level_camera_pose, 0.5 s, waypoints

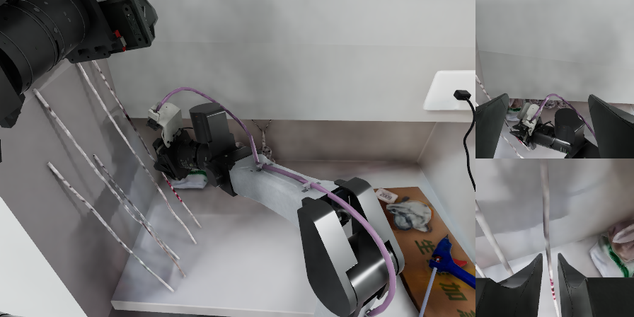R -177 468 532, -86 28 44, 43 -11 90, 16. L -149 118 404, 14 -6 99, 97 -21 -15, 87. Camera 720, 0 65 76, 100 0 0
R456617383414528544543489590016 L463529351514494599597479485087

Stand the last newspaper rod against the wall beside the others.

R465614378414527544543489590015
